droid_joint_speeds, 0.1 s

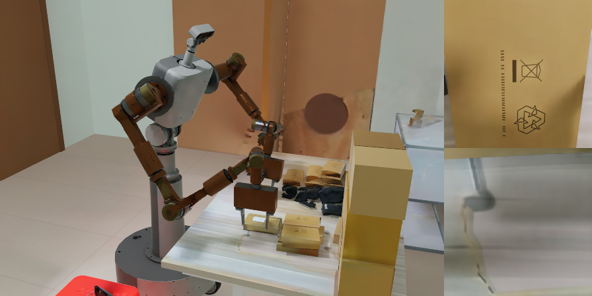R joints 150 -77 -89 -93 20 128 -76, 612 -313 61, 0 0 -100, 99 12 0, 84. L joints 16 93 -32 -87 -50 97 -1, 515 7 45, -8 -18 -98, -99 -7 9, 83. Base. Camera 1126 -1675 892, -41 85 -34, 90 43 0

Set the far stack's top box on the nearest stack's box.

[0.00, 0.00, 0.00, 0.00, 0.00, 0.00, 0.00, 0.00, -0.06, 0.00, -0.05, -0.08, -0.06, 0.11, -0.06, 0.00, 0.000, 0.000, 0.00]
